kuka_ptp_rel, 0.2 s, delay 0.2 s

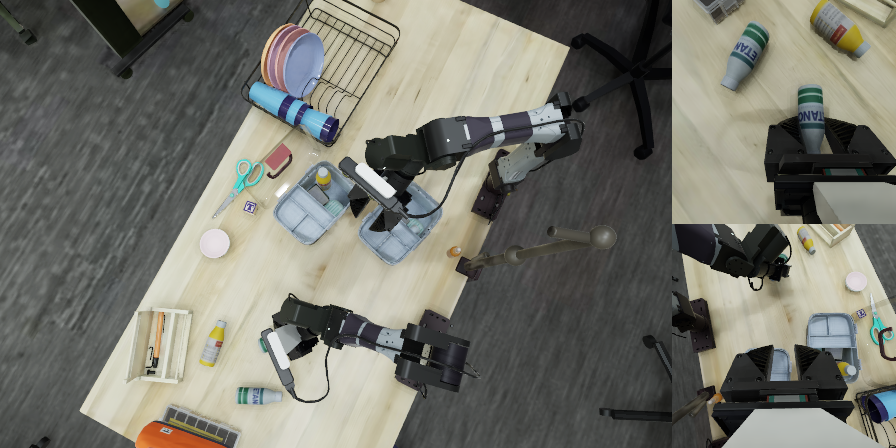R joints 36 88 89 -54 -26 -30, 275 57 261, 18 67 -72, 97 -26 0, 36. L joints 10 91 39 -4 -25 -34, 343 385 32, 43 50 -75, 77 -63 3, 39. Camera 239 257 1244, 9 -16 -98, -90 -45 -1

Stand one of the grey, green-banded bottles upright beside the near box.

R: GRIP(34.9)
L: PTP_REL {A1 -0.78, A2 -1.87, A3 5.46, A4 -13.17, A5 12.44, A6 -9.92}
L: GRIP(0.0)
